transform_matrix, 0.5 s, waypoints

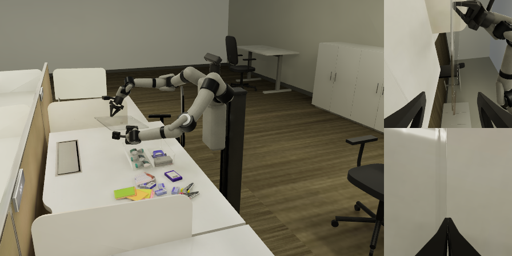R 584 -439 151, 49 18 -85, 27 -96 -5, 0. L 511 -115 141, -7 -100 -6, -13 -5 99, 55. Base. Camera 774 1768 845, -30 -89 -34, -95 32 0
right matrix: 0.825 0.273 0.495 0.584 0.208 -0.961 0.183 -0.439 0.525 -0.048 -0.849 0.151; gripper: 0.000
left matrix: 0.988 -0.135 -0.072 0.511 -0.079 -0.046 -0.996 -0.115 0.131 0.990 -0.056 0.141; gripper: 0.055
base: 0.000 0.000 0.000

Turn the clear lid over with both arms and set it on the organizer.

right matrix: 0.825 0.272 0.495 0.584 0.208 -0.961 0.182 -0.438 0.525 -0.047 -0.850 0.151
left matrix: 0.987 -0.143 -0.076 0.509 -0.082 -0.037 -0.996 -0.156 0.139 0.989 -0.048 0.145
